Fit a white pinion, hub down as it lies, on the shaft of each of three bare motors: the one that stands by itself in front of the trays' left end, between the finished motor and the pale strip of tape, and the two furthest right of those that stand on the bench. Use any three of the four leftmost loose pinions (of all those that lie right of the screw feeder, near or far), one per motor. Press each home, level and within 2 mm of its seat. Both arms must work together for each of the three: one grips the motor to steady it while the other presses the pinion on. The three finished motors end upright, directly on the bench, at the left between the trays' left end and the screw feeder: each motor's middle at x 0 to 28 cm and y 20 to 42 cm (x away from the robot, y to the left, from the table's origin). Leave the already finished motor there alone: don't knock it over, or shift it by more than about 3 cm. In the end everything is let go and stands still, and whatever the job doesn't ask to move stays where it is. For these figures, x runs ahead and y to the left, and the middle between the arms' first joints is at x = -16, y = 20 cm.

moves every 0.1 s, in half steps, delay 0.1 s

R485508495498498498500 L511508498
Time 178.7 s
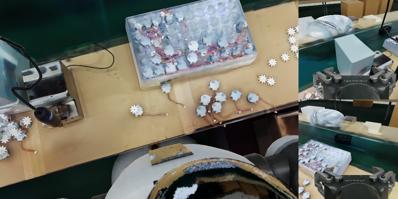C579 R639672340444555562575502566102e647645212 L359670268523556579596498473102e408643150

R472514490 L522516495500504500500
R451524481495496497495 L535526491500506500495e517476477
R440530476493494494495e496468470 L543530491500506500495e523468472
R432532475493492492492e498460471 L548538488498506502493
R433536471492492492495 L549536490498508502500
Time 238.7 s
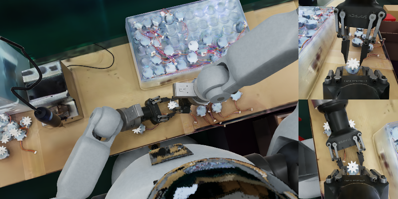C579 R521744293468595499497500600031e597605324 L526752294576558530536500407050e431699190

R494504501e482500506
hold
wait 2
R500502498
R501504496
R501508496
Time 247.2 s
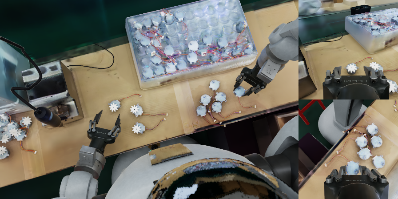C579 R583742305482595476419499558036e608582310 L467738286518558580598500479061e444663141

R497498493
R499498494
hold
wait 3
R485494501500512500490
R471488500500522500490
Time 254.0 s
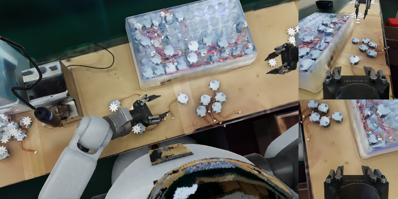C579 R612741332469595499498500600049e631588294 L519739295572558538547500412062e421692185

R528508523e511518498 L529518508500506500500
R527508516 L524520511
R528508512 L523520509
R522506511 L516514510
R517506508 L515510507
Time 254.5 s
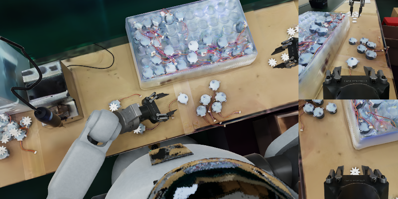C579 R618742335469595500498500600049e633592294 L524743296573558537545500411062e424695190

R511504507 L511508505
R509504504 L509508504
R509504504 L509508506
R511504505 L511508507
R511504505 L511508507e522510503
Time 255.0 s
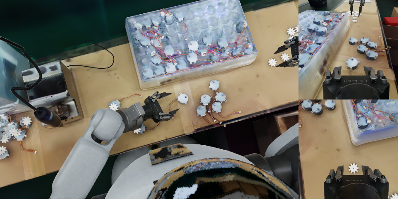C579 R620743337469595500498500600049e633594295 L526745297573558537545500411062e426697191

R508502502 L507506504e520510500
L503502503
L502502502
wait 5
R498516502500498500500 L513506505
R495530503500496500500 L525514508500498500500
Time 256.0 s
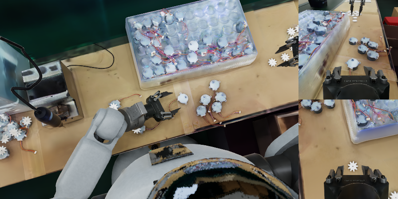C579 R621744337469595499497500600049e633595296 L527746298573558537545500411062e430699192

R495534503 L532522511
R497534503500498500500 L534526514
R498526502 L526522514
R498520500 L519516508e526510504
R500510502500500500472 L507510504e519506498
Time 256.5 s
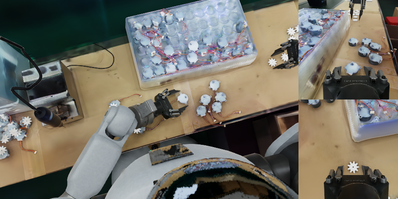C579 R621752337469595498495500600045e633601299 L535751302573558538546501411062e435701195

R500504502500500500472
R497500503500500500481 L498502500
R498500502500500500490
R498500502500500500490
R498500502500500500490
R498486502 L498502500500498500474
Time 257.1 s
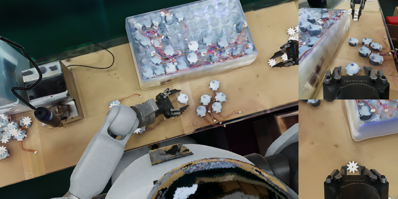C579 R621752338469595499495500600032e633600298 L535751302572558538546500411058e437702194

R498476502 L498500500500498500474
R497476497 L500500500500500500483
R495482493 L502498502500500500487
R495490493 L500498502500500500487
R495492493 L500498500500500500487
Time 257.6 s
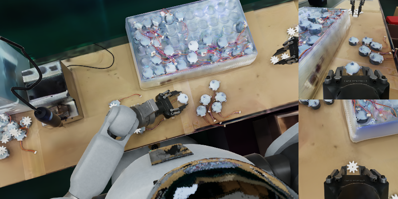C579 R621747339469595499495499600032e633598297 L535751302572558538546500411050e437702194

R498490491
R497488493
R495488495
R495488493
R495492493
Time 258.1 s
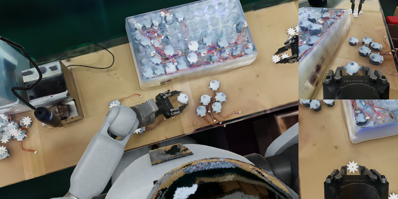C579 R621744339469595499495499600032e633596296 L535751302572558538546500411050e437702194

R495498493
R495500493
R495500493
R495500493
R497502493
R499502496
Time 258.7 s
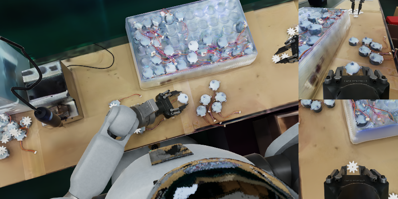C579 R621744338469595499495500600032e633594295 L535751302572558538546500411050e437702194

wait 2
R490486492
R478472487
R462474475502498502490
R453482461
R448492448500496500490
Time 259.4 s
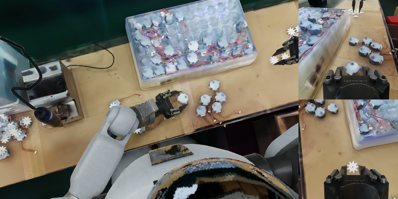C579 R615740333469595499495499600032e632589294 L535751302572558538546500411050e437702194

R443496451
R438498456500496502490
R435498459
R434498467500496502490
R431498468498494502490
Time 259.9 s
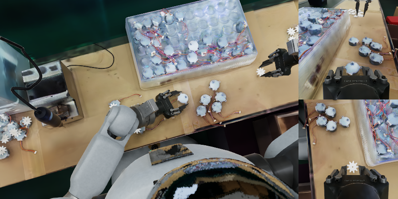C579 R599740321469595498492500600032e630585293 L535751302572558538546500411050e437702194

R430496474
R428498476500496500490
R428498476
R426498475502496502490
R428498476502494502490
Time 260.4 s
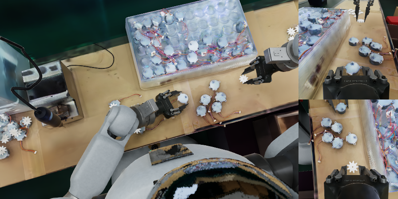C579 R583739316469595497490499599032e627584296 L535751302572558538546500411050e437702194

R428498476
R427498478500496502490
R426498475
R427498478500496502490
R427498478
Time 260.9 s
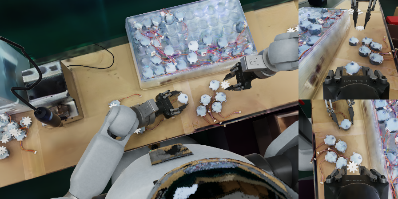C579 R564739310469595496487500599032e623586302 L535751302572558538546500411050e437702194

R431502481500496500490
R436502482
R452502487
R461502489
R467504493
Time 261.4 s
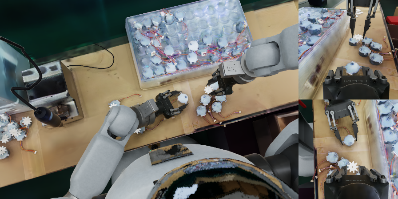C579 R552740306469595496486500599032e618589308 L535751302572558538546500411050e437702194

R469504493
R474502496
R478502497
R486502499
R488500499
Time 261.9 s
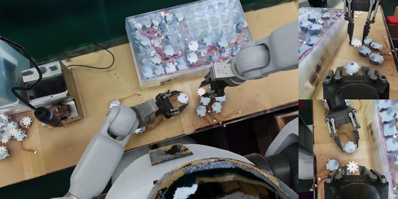C579 R547741305469595495486500599032e615592311 L535751302572558538546500411050e437702194

R486500499
R484500500
R484502498
R488502499
R494500501
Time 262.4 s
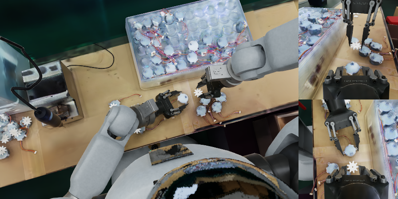C579 R545741305469595495486500599032e614592312 L535751302572558538546500411050e437702194

R496498501
R497498503
R497498503
R497500503
R497500503
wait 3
R484502498
R470504495
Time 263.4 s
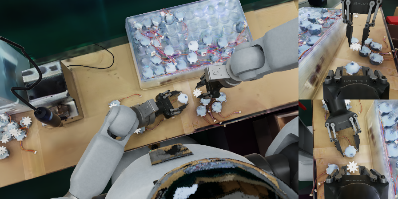C579 R543741305469595496486500599031e613593313 L535751302572558538546500411050e437702194

R467504493
R481502492
R485504493
R485506493
R485506493
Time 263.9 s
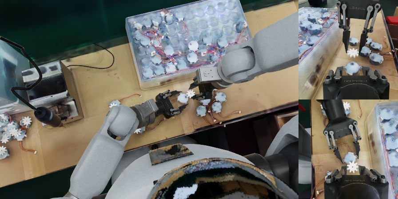C579 R538742303469595496486500599031e609595316 L535751302572558538546500411050e437702194

R489506495
R490506498
R494504501
R495506503
R495508503
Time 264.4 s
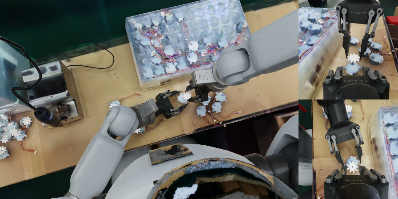C579 R535743302469595495485500599031e607597318 L535751302572558538546500411050e437702194

R497506503
R499504504
R501502506
R503502507
R503502507
R503502507
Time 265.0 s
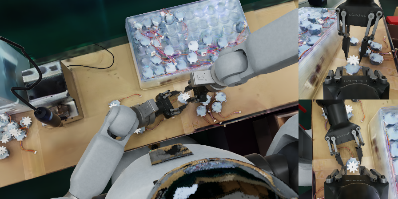C579 R534744302469595496485500599031e606598318 L535751302572558538546500411050e437702194

hold
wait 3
R502502498
R502504498
R502506498
R502508500
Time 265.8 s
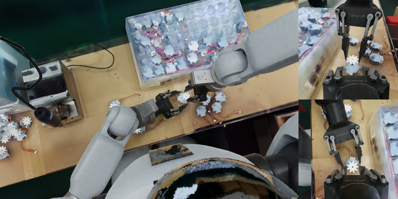C579 R535745302469595496485500599031e606599318 L535751302572558538546500411050e437702194

R500508500
R500506500
R500506500
R500508500
R500506498
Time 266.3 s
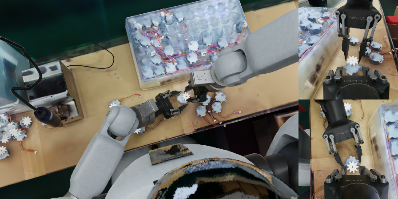C579 R535746302469595496486500599031e606600319 L535751301572558538546500411050e437702194

hold
hold
hold
R498500498500498500514
R498498500500498500510
R500498500500500500507
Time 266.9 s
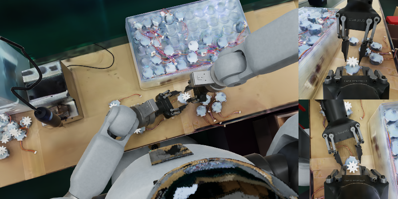C579 R535747302469595495485500599040e606599319 L535751301572558538546500411050e437702194

hold
R502482500
R502466500
R513452499
R523446499
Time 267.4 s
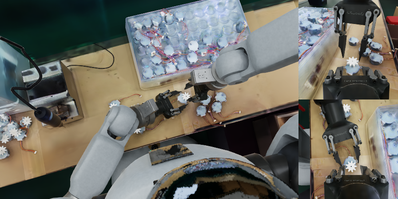C579 R536741303469595496485500599041e609595315 L535751301572558538546500411050e436702194

R540454505 L496484499
R552464507 L491466496
R556470508500500502506 L483446492
R556472508500500502506 L479436491
R554474508500502500507 L463450484e488486471
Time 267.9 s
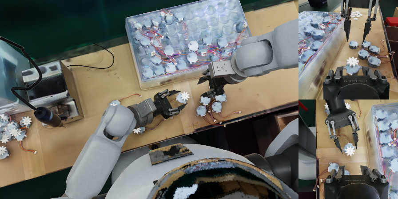C579 R548732306469595496484499599045e618585305 L532742300572558538546500411050e434700192

R551474509 L448468476e483480455
R536480504 L439490470
R524488503 L439496472
R510494500 L437500470
R504498499 L435500469
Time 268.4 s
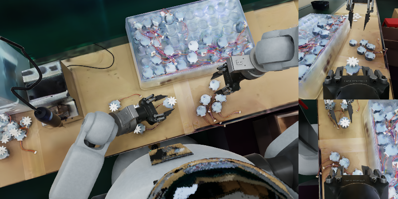C579 R557728308469595496485499599048e623579297 L516738292572558538546500411050e426692181

L437500470
L437502470
L435502469
L435502469e480460459
L435502471e484462462
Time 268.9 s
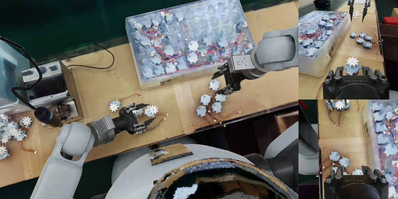C579 R557728307469595496485499599048e623579296 L501738285572558538546500411050e418683172

L437502470
L435502469
L435504469
L433506469
L433506469
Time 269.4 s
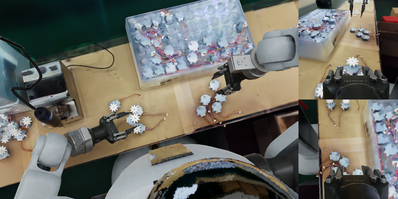C579 R557728307469595496485499599048e623579296 L485738278573557538546501411050e414673164

L441522472
L451532479
L469528483
L483528492
L495532497
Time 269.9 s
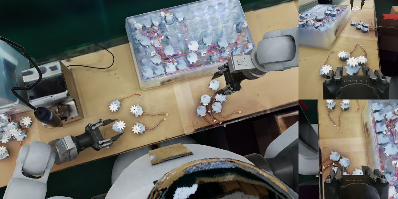C579 R557728307469595496485499599048e623579296 L475743274572558538546501411050e412668161

L497532497
L498526498
L498520500
L500516500
L498514500
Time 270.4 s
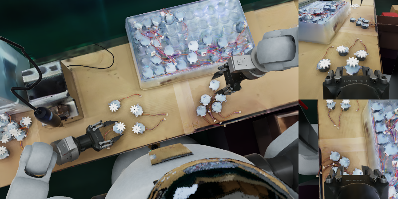C579 R557728307469595496485499599048e623579296 L475749273572558538546500411050e413670162

L498514500
L498516500
L500516500
L500510500
L500506500
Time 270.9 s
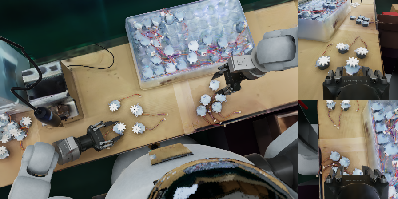C579 R557728307469595496485499599048e623579296 L475751273572558538546500411050e413671162

hold
hold
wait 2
L498502500500500500514
L498502500500500500513
L498502500500500500510
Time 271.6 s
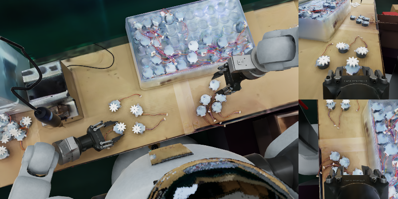C579 R557728307469595496485499599048e623579296 L475751273572558538546500411059e414671162

hold
hold
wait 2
L489490493
L478482489
L469468485
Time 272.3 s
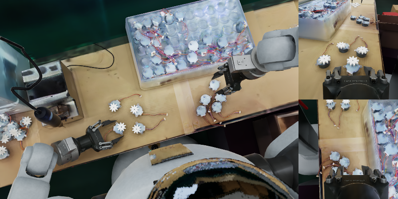C579 R557728307469595496485499599048e623579296 L472749272572558538547500412061e413668161

L467456482
L472450486
L480448487
L488460491
L493474494
